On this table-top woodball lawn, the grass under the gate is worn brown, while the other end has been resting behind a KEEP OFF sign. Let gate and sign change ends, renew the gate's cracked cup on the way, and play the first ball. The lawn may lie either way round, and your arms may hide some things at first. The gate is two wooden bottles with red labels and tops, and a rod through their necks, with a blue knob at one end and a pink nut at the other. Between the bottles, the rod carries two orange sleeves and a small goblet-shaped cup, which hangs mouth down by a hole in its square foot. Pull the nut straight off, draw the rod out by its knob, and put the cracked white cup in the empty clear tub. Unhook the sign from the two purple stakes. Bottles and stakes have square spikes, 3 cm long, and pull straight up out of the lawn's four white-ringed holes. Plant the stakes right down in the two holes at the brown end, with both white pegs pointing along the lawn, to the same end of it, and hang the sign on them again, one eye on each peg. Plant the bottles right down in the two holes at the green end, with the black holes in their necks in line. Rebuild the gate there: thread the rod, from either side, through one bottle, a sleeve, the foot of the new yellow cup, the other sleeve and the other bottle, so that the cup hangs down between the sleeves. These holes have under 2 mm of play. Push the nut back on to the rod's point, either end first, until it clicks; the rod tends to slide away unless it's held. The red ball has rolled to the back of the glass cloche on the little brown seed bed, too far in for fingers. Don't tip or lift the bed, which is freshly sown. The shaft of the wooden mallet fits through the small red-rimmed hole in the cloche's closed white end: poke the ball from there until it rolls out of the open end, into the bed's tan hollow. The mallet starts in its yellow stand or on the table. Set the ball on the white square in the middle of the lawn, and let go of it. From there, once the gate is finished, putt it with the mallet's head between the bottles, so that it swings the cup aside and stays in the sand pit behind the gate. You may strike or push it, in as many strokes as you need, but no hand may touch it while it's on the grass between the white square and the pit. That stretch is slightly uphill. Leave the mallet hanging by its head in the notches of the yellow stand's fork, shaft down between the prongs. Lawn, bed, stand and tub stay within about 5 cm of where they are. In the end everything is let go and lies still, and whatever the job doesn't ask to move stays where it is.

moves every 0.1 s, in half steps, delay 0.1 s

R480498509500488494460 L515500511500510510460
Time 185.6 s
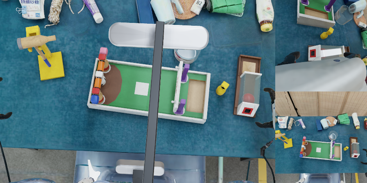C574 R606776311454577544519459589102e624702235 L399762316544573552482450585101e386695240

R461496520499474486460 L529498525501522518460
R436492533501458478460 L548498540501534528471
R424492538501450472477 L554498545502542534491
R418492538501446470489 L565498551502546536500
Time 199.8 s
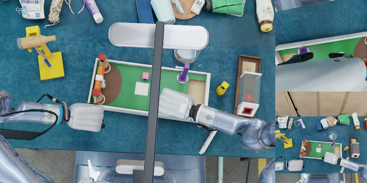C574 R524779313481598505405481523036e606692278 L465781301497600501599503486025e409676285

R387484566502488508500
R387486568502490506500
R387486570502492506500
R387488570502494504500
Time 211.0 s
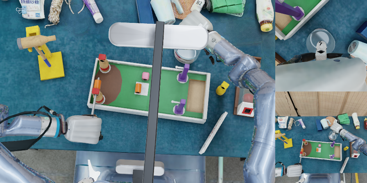C574 R552782377500600501433499574023e586693291 L464781292496600501599504486025e406675281

R500568498
R502550498
R502536496
R502516498
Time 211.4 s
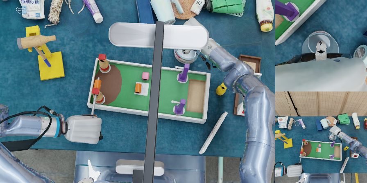C574 R551793376500600500433499575023e584703292 L464781292496600501599504486025e406675281

R502508498
R504504500
R504504500
R504502500
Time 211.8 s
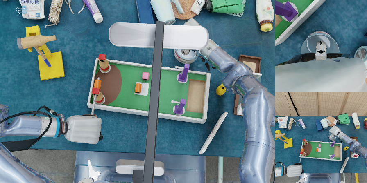C574 R551795376500600500433499575023e584704292 L464781292496600501599504486025e406675281

R502502498
hold
hold
R504502500
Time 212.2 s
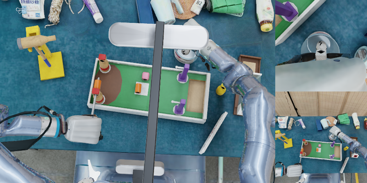C574 R551795376500600500433499574023e584705292 L464781292496600501599504486025e406675281

R504502500
hold
hold
hold
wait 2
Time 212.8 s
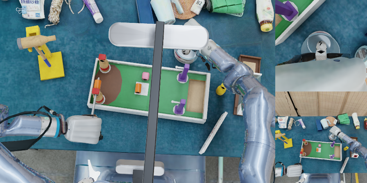C574 R552795376500600500433500575023e584705292 L464781292496600501599504486025e406675281

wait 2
R500500500500500500526
R500500500500500500526
R500500500500500500518
R500500500500500500505
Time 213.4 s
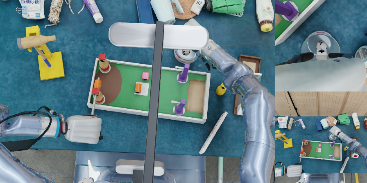C574 R552795376500600500433500575035e584704292 L464781292496600501599504486025e406675281

hold
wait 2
R500476500
R500452500
R486442499500496502500
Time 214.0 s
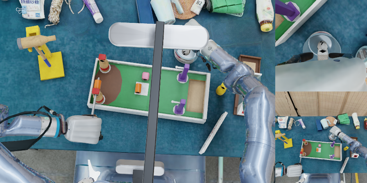C574 R552793376500600500433500575036e585703292 L464781292496600501599504486025e406675281

R474450491500492504500
R437470473502482504500
R404480459502476506500
R375480444503470512500
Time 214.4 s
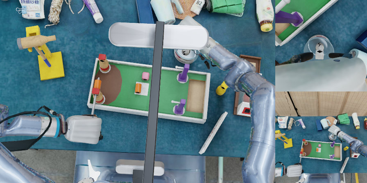C574 R544785372499600501428498569036e586695292 L464781292496600501599504486025e406675281

R373478440503468512500
R373478438503470512500
R373478436505470512500
R372478430505470512500
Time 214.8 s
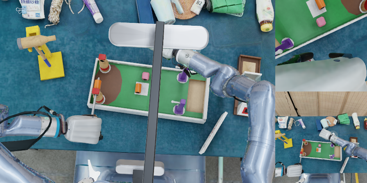C574 R520781361491600502415491552036e583694293 L464781292496600501599504486025e406675281

R374478428505470512500
R374476426505470514500
R376478424505470512500
R380480424505472512500
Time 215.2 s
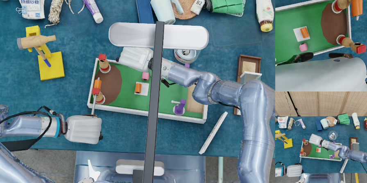C574 R496777347483598504407482533036e578695295 L464781292496600501599504486025e406675281

R384480426507474512500
R407488438504480510500
R423494450502484508500
R451518472502490504500
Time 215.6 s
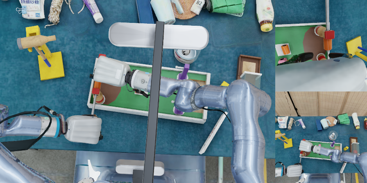C574 R476774335475597504405475517036e571699296 L464781292496600501599504486025e406675281

R467536488
R484542497
R488532499
R494516500500500500461
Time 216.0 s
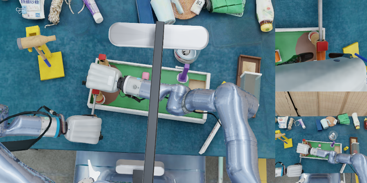C574 R470780332474597504405474514036e566705296 L464781292496600501599504486025e406675281

R496506498500498500461
R498500498500498500485
R498500498502500500485
R498500498500500500485
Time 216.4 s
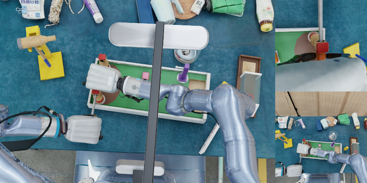C574 R470782332474596504404474514022e565706296 L464781292496600501599504486025e406675281

hold
hold
hold
hold
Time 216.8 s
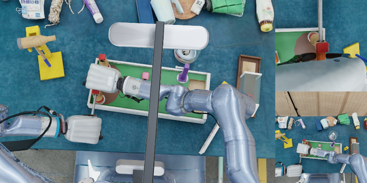C574 R470782332474596504405474514022e565706296 L464781292496600501599504486025e405675281

R501500516 L497500474
R504500532 L493500448
R505500528 L492498426
R503500512 L488500422
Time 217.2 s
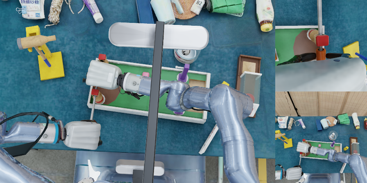C574 R470781336474596503405473514022e563706296 L463781286497600501599503486025e404675279

L487502439
L490502454
R502474502 L495500476
R502450502 L498500492
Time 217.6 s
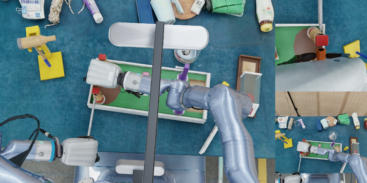C574 R470781336474597503404474514022e563705296 L461781274497600501599503486025e400675274

R516458499500502496490
R532482494500502492490
R567524481495504482490
R595550473493504476490
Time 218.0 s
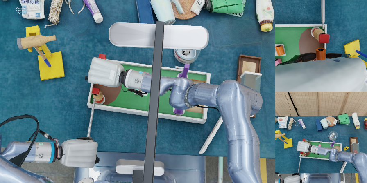C574 R474776335479598504403478514022e567698297 L461781274497600500599503486025e400675274

R610570463490504468490
R612570461494502466490
R594560461495500472490
R579554468495498478490
